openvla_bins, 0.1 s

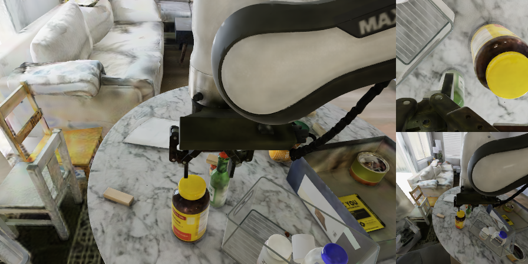R 19 78 483, -6 79 61, -100 -1 -9, 79. Camera 569, 6 -78 -62

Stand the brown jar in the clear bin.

126 127 129 128 127 127 228
